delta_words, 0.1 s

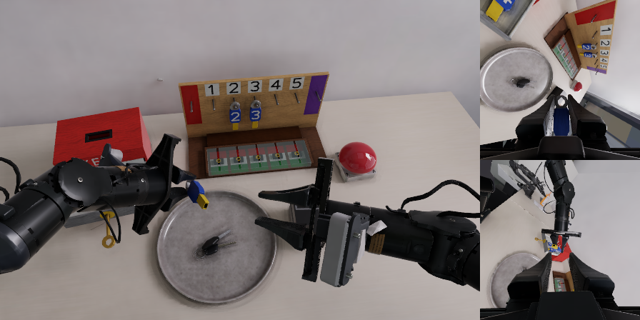R 38 410 231, -94 16 30, 11 -70 71, 31. L -98 484 324, 50 70 51, 36 -70 62, 24. Camera 698, 0 79 61, 100 0 0

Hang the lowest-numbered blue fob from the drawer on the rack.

R right 0 open 1 L right 42 up 20 near 27 tipnear 6 ccw 5 tipright 14 close 24
